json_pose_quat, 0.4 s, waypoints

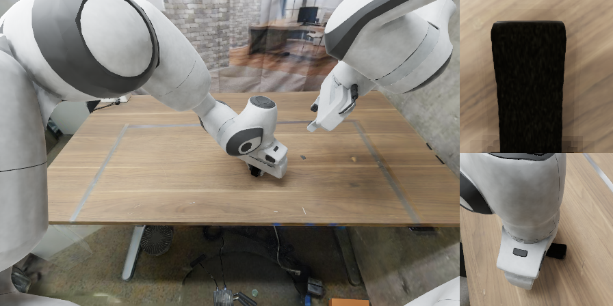R 452 -207 278, 10 44 -89, 94 -34 -6, 78. L 485 -76 22, 0 1 -100, -58 -82 -1, 26. Camera 2 -8 621, 69 3 -73, 1 -100 -4
{"right": {"position": [0.452, -0.207, 0.278], "rotation": [0.154, -0.799, -0.555, -0.171], "gripper": 0.078}, "left": {"position": [0.485, -0.076, 0.022], "rotation": [0.004, -0.953, 0.304, -0.001], "gripper": 0.026}}

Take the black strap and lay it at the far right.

{"right": {"position": [0.456, -0.206, 0.275], "rotation": [0.159, -0.792, -0.563, -0.174]}, "left": {"position": [0.494, -0.076, 0.079], "rotation": [-0.041, -0.883, 0.465, -0.048], "gripper": 0.024}}
